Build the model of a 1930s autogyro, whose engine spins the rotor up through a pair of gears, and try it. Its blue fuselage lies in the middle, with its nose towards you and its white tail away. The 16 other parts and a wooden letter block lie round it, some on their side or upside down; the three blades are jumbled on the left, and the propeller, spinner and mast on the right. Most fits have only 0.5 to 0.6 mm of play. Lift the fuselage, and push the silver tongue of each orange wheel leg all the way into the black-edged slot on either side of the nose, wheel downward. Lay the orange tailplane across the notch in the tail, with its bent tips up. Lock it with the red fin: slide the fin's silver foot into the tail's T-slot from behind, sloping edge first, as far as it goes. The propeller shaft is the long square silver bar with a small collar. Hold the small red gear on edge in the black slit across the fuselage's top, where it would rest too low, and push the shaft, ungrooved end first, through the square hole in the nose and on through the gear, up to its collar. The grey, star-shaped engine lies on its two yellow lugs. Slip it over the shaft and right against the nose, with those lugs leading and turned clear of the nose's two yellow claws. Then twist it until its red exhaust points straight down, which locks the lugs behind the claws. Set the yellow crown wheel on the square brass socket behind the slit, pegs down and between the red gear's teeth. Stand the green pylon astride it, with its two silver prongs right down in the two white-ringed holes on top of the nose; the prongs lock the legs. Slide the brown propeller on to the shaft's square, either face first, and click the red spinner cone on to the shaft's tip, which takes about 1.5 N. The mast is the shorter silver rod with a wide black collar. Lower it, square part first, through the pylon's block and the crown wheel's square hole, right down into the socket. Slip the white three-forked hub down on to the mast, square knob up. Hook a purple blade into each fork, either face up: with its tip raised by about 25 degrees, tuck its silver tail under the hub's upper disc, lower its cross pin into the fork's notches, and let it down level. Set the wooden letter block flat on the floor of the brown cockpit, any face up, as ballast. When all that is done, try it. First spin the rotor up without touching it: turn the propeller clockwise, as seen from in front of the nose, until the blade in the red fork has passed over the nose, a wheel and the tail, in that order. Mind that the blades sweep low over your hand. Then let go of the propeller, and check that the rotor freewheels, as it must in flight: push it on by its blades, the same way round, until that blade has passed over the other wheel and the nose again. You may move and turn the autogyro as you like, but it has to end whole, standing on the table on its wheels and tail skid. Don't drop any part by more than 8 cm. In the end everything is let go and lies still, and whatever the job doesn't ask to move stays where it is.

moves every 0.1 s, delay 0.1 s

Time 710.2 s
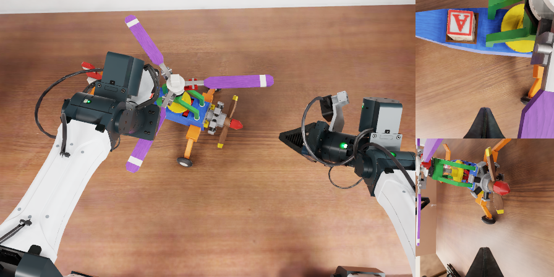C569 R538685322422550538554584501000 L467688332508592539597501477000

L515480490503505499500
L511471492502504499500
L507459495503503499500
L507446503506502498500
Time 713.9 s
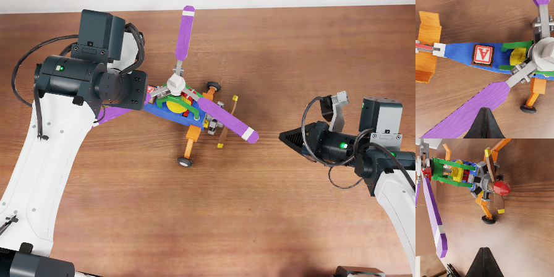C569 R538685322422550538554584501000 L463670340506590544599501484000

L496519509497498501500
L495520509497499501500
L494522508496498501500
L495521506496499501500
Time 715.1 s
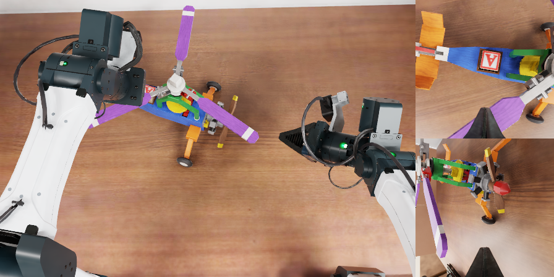C569 R538685322422550538554584501000 L461675343505590543599501487000

hold
hold
L498505509500499500500
L496510518
L497518516
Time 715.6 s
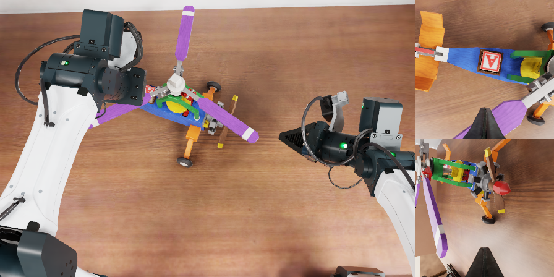C569 R538685322422550538554584501000 L460677345505590543599501487000

L499518511
L501516498
L501518488
L504509478499502500500
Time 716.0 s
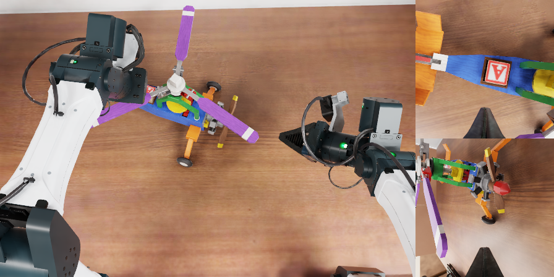C569 R538685322422550538554584501000 L460687347504591541599501488000

L508495472502504500500
L513485470504505499500
L519483470505507499500
L521486475504508499500
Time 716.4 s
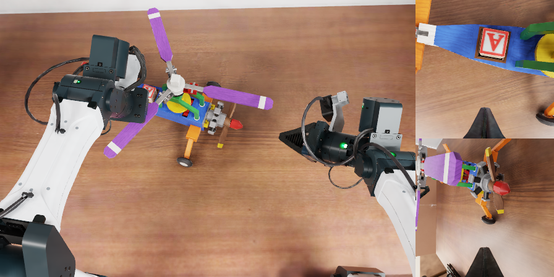C569 R538685322422550538554584501000 L461688338505592540599501485000

L521490478503508499500
L519491483503507499500
L518491485503507499500
L518489488503506499500
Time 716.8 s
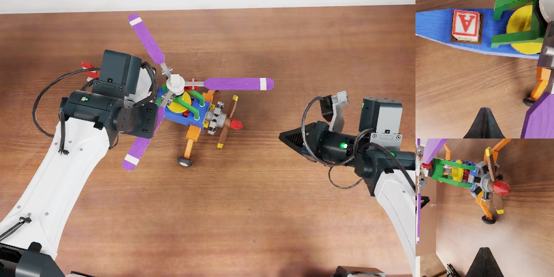C569 R538685322422550538554584501000 L467688332508592539598501478000

L518488489503506499500
L515479490503505499500
L510470491503504499500
L507459495504503499500
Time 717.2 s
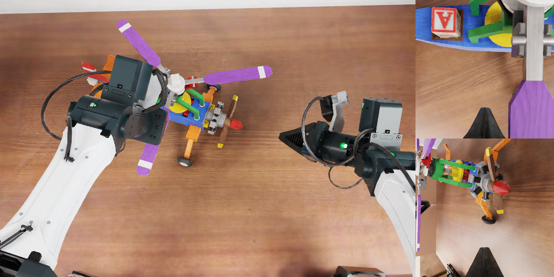C569 R538685322422550538554584501000 L470688328509593536596501474000

L507447502507502498500
L507454504507502498500
L506468503507502498500
L505479501505501498500
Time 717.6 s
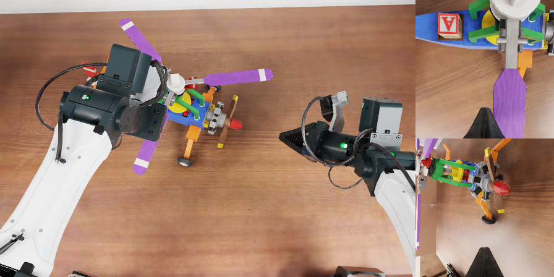C569 R538685322422550538554584501000 L471679329509592538596501473000

L505482500504501499500
L505482500504502499500
L505482500505501499500
L504485501504501498500
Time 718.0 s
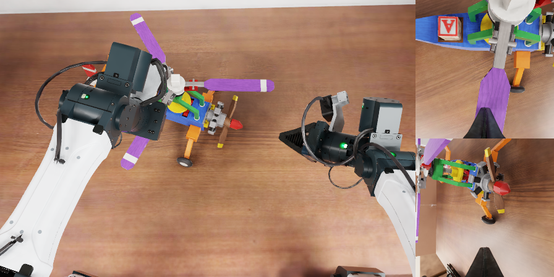C569 R538685322422550538554584501000 L471678329510592538596501473000

L502489500503501499500
L501494500
hold
hold
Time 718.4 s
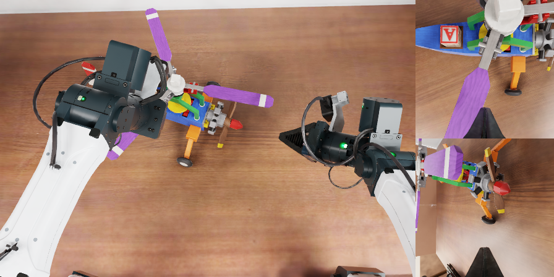C569 R538685322422550538554584501000 L472674329511590541596501472000

hold
hold
hold
hold
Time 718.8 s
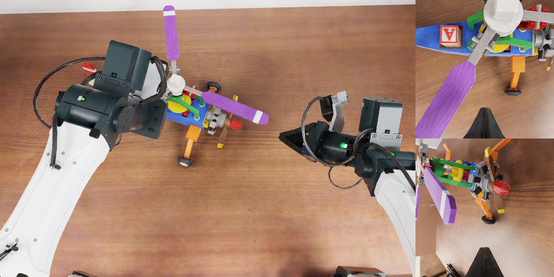C569 R538685322422550538554584501000 L472674329511590541596501472000

hold
hold
hold
hold
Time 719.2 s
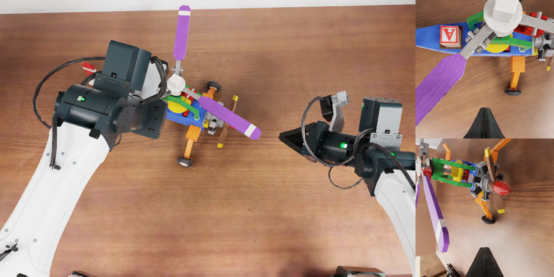C569 R538685322422550538554584501000 L472674329511590541596501472000

hold
hold
hold
hold
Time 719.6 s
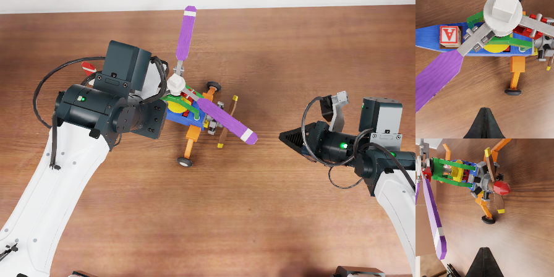C569 R538685322422550538554584501000 L472674329511590541596501472000

L492490508500497500500
L485480516500494500500
L481484525501492499500
L480500528500492500500
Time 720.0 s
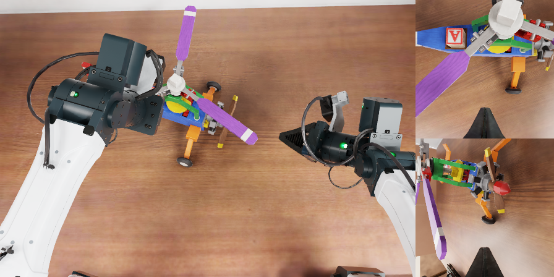C569 R538685322422550538554584501000 L469667332510589544597501475000

L482513522497493501500
L486513519498494500500
L488510517500495500500
L490510516500496500500
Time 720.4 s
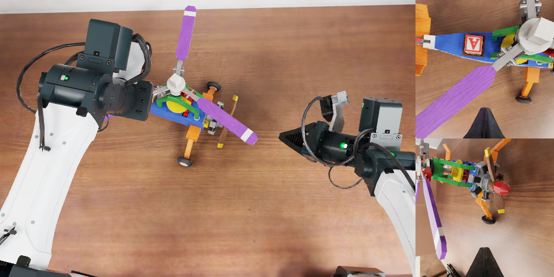C569 R538685322422550538554584501000 L465670336507590543598501481000

L492513513499497500500
L492515512498497500500
L492516511498497500500
L492518510498497500500
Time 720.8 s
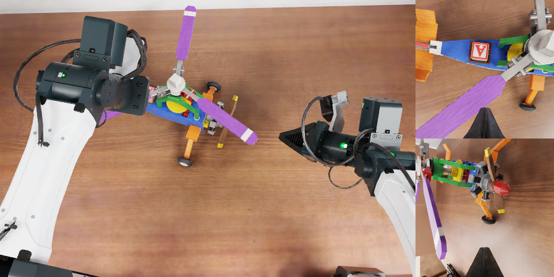C569 R538685322422550538554584501000 L463671338507589544598501482000

L493519508497497500500
L494520505496498501500
L495520503495498501500
L495519503495498501500
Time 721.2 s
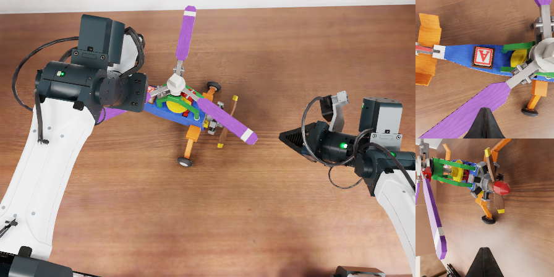C569 R538685322422550538554584501000 L463671340507589546599501484000

L495518502496498500500
L495517502496498500500
L495517502496498500500
L497513502496498500500
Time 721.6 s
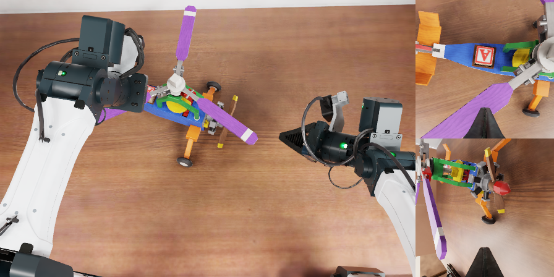C569 R538685322422550538554584501000 L462673340506590544599501484000

L498509501
L499504501
hold
hold
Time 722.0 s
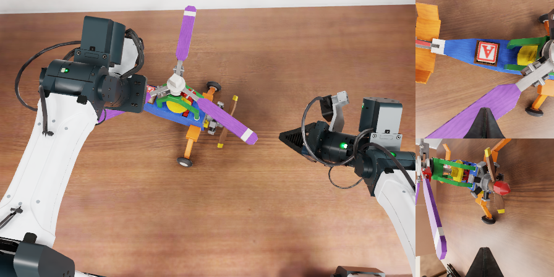C569 R538685322422550538554584501000 L461675340505591542599501485000

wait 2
L498489510
L496478521500498500500
L496490526502498500500
L498507524504498500500
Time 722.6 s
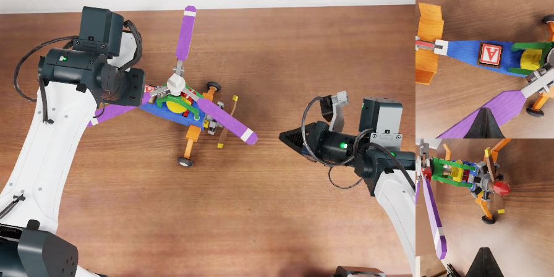C569 R538685322422550538554584501000 L460675344504592540599501487000

L499521513
L498529503
L498529495
L499525491
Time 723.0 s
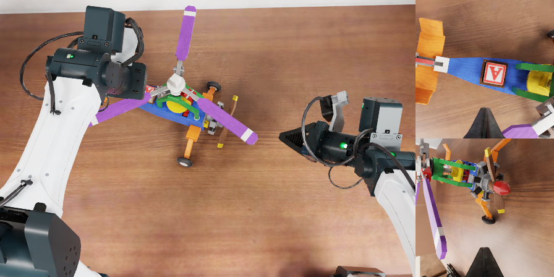C569 R538685322422550538554584501000 L460681349505590543599501488000

L502514481500501500500
L505501473501503500500
L511489468503505500500
L516483470505506499500
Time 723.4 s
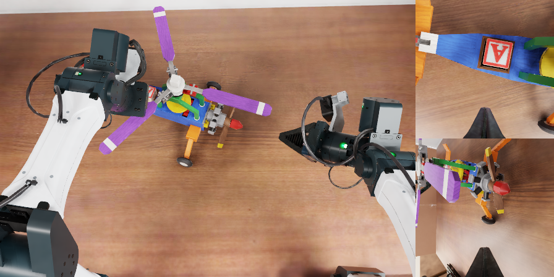C569 R538685322422550538554584501000 L460690342504592539599501487000

L521486473504508500500
L521490476503508500500
L519492481503507500500
L516492484503506500500
